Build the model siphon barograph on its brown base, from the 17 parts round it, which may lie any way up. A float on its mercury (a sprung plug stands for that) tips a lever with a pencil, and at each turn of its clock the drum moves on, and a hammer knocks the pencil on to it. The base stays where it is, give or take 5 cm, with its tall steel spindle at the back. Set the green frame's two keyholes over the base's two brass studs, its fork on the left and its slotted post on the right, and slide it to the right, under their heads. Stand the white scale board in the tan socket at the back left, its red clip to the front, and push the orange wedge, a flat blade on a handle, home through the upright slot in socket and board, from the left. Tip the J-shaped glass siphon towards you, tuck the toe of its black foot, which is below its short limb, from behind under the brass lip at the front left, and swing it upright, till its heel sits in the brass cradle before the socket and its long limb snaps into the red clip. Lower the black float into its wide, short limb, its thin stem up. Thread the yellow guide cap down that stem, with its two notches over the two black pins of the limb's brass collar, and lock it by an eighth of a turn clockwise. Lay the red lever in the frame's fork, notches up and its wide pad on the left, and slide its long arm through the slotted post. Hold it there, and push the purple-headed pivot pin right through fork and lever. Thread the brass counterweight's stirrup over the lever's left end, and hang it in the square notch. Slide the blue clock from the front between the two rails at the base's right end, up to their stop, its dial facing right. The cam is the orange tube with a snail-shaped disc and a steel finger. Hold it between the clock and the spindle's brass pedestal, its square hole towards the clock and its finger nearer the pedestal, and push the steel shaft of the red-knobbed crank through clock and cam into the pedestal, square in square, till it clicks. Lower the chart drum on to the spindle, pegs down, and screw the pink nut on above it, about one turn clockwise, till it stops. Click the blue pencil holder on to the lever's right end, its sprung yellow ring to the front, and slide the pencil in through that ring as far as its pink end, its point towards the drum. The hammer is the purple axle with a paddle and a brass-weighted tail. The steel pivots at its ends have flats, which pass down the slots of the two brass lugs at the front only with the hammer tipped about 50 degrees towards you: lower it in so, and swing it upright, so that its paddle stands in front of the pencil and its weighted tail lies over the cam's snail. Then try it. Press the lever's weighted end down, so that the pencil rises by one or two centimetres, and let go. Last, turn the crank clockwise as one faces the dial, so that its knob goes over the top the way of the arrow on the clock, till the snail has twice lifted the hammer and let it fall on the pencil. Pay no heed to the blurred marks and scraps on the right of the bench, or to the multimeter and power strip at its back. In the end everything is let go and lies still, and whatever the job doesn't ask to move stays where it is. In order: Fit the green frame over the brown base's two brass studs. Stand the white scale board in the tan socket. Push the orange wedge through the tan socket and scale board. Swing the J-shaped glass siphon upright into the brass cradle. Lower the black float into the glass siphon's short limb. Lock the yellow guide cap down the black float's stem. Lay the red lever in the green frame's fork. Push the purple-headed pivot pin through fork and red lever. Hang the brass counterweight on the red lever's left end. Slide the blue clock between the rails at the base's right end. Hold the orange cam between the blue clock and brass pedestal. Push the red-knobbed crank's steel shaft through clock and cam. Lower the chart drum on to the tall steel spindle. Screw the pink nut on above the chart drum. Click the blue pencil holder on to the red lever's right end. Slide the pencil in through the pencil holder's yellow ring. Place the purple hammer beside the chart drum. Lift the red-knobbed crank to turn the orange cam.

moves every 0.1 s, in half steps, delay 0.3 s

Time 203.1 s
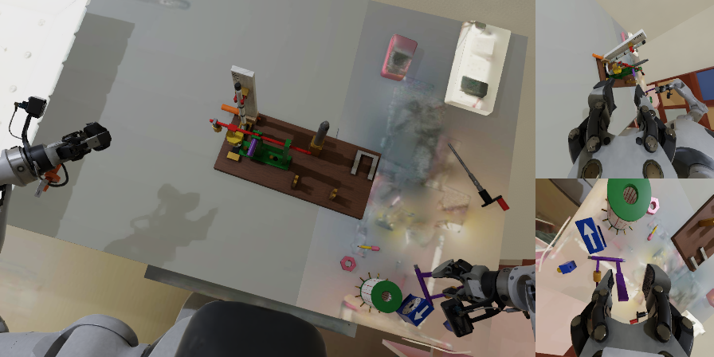C578 R601721233457590500455478586050e607633163 L413685312585525547544418463031e358681205

R500524463492484483500e485474507
R500522471494490489500
R496524480496494493500
R497520484497494495500
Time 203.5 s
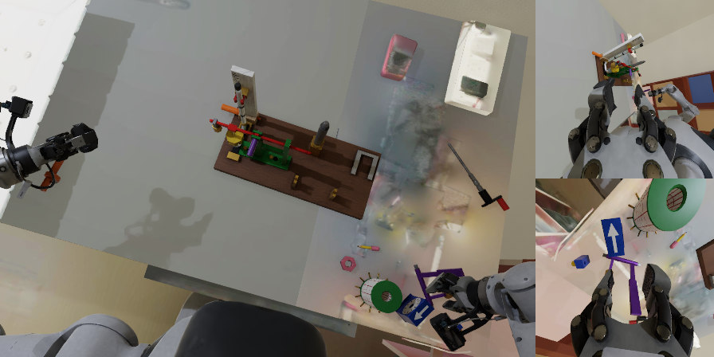C578 R601727224472595489440491580050e604628163 L409681311584525548543415469031e358680204

R497516486497496497500
R498514490
R498512492498498498500
R498512492498496498500
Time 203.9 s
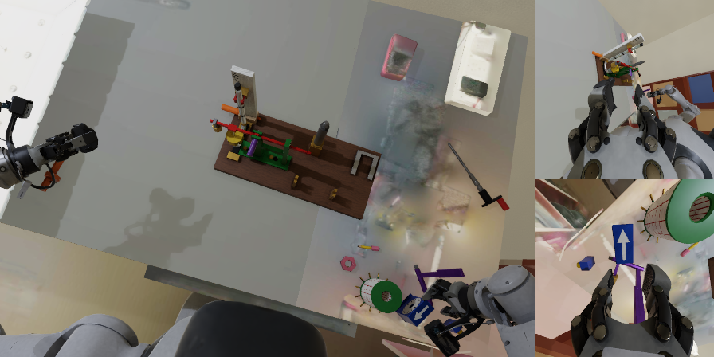C578 R601731220478596486436497577050e604627164 L409681311584525548543415469031e358680204

R498512492
R497510495500498498500
R497508495
R497506497
